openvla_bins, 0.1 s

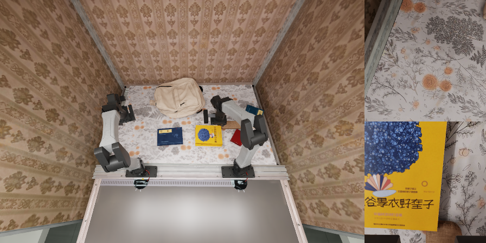R 283 22 991, 4 50 87, 2 -87 50, 15. L -350 9 920, -10 10 99, 95 -29 12, 73. Camera 956, -4 -50 -87

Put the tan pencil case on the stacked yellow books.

136 126 130 128 128 129 102 128 128 128 128 128 128 251
